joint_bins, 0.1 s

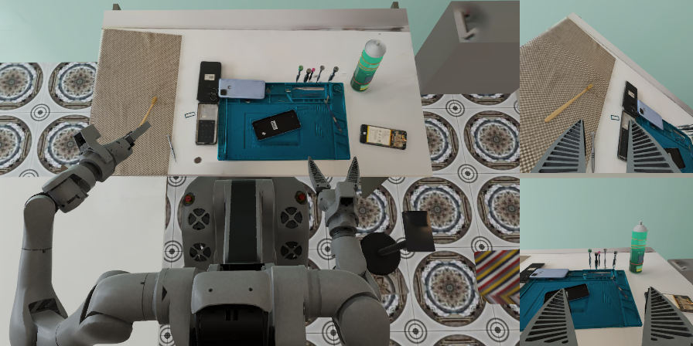R joints -157 -13 14 -167 22 -25 -12, 366 -266 201, 93 -2 -36, -2 -100 0, 119. L joints 116 45 -36 -127 -118 48 38, 491 312 157, 74 -29 -61, 16 -80 58, 65. Camera -6 -43 1244, 31 -1 -95, -2 -100 1

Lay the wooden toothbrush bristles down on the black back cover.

128 128 128 128 128 128 128 253 119 143 137 139 145 139 111 112
